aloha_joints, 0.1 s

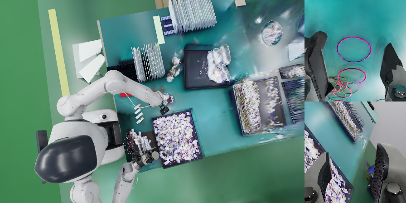R joints -52 -23 18 -128 -101 39 20, 429 -130 213, 89 44 12, 17 -57 80, 39. L joints -22 -71 55 -70 -13 -25 -42, 490 213 18, 2 0 -100, -90 -44 -2, 45. Camera 440 71 1373, 2 12 -99, 98 -19 0
[-0.387, -1.247, 0.967, -1.230, -0.235, -0.434, -0.742, 0.37, -0.906, -0.401, 0.307, -2.225, -1.762, 0.687, 0.342, 0.32]

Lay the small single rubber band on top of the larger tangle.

[-0.373, -1.250, 0.971, -1.221, -0.229, -0.430, -0.736, 0.37, -0.906, -0.401, 0.307, -2.225, -1.762, 0.687, 0.342, 0.33]
